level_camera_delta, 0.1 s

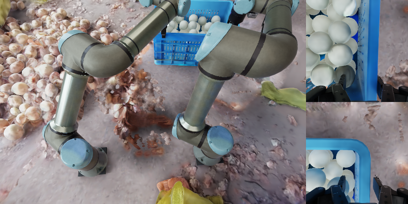R 420 669 799, 0 100 -1, -8 -1 -100, 53. L 53 667 841, 2 100 -1, -8 -1 -100, 54. Camera 923, -1 87 49, 100 2 0

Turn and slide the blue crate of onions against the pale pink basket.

R493500502500500500499 L495494521501500500498
